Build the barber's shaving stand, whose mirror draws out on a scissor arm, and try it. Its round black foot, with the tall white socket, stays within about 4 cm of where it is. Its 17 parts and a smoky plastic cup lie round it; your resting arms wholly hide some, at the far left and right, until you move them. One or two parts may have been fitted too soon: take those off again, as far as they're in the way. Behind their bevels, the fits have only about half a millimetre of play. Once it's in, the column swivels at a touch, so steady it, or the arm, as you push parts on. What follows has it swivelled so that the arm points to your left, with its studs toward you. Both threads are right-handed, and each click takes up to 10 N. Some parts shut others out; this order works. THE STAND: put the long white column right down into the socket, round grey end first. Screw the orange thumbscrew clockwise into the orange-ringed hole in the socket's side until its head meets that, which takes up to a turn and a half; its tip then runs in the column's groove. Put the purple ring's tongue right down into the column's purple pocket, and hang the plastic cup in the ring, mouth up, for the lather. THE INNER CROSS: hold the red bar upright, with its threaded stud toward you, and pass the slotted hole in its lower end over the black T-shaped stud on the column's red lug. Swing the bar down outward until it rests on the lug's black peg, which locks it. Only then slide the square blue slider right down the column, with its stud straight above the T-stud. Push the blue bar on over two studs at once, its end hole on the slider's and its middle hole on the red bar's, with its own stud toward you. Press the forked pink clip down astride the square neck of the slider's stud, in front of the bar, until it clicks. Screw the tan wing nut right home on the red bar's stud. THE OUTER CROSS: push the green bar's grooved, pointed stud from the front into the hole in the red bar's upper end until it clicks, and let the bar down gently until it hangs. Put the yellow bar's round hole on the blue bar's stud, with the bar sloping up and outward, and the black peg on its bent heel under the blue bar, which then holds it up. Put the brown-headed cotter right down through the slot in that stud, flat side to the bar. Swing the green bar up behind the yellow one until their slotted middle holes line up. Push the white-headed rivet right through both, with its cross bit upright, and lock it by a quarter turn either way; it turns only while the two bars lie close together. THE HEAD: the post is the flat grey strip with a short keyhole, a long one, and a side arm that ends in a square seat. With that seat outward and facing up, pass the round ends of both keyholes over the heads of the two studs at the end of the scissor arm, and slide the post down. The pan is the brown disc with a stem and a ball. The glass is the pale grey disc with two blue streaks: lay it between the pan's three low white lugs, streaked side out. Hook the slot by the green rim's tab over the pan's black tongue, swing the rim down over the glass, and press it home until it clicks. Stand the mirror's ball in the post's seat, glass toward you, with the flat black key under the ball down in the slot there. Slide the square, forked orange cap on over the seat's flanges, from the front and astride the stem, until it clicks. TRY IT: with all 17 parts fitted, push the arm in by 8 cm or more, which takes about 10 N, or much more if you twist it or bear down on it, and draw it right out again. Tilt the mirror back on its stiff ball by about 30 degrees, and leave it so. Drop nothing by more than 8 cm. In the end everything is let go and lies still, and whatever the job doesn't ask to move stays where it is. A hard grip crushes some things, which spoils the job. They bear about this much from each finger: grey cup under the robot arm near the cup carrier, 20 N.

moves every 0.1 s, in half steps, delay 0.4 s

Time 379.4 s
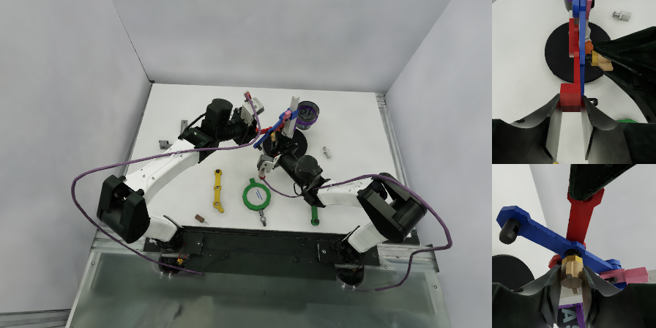C562 R523683382440499580535409525023 L507674380572544554559502419020

R502502498399494630490
R502502496399494630490
R504500496399494630490
R502502498399494630490
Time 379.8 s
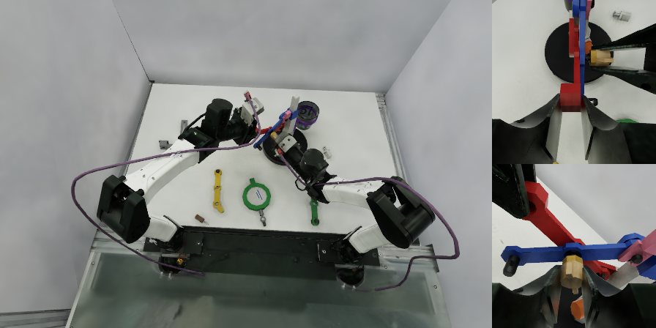C562 R523683382440498580575464556023 L507674380572544554559502419020

R502502498401494630490
R502502498401494630490
R502502496403494630490
R504502496403494632490
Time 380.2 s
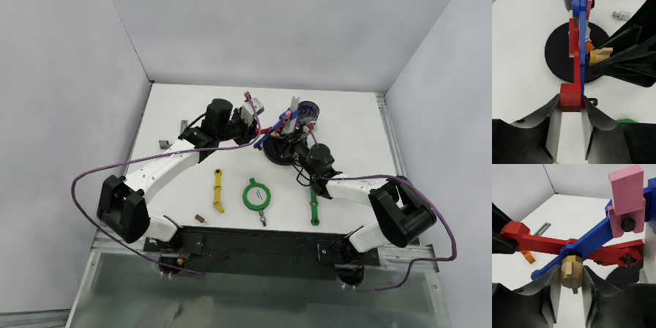C562 R522683382440498580573539556023 L507674380572544554559502419020

R504502496403496632490
R504500496403496632490
R504500496429498596490
R506502494455498561490
